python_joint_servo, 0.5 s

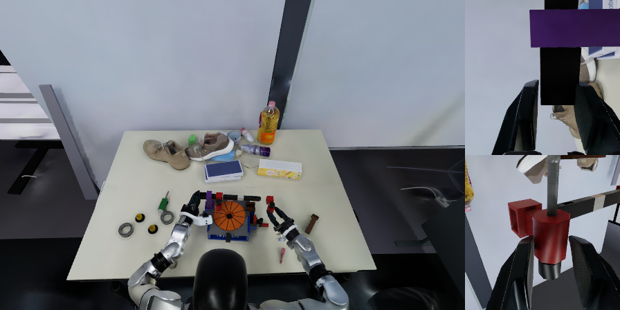R joints -38 -78 51 -2 -97 24 -16, 370 -165 161, 82 58 -5, -57 82 4, 27. L joints -35 42 -29 -15 48 29 -13, 409 126 160, 97 -24 -1, 0 1 -100, 26. Camera -84 -17 987, 66 2 -75, 7 -100 3
right.servo_j([-0.668, -1.367, 0.889, -0.032, -1.691, 0.412, -0.286])
right.gripper.move(0.027)
left.servo_j([-0.612, 0.738, -0.514, -0.260, 0.840, 0.501, -0.223])
left.gripper.move(0.026)

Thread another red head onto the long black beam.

right.servo_j([-0.669, -1.358, 0.921, -0.061, -1.725, 0.447, -0.229])
right.gripper.move(0.000)
left.gripper.move(0.000)
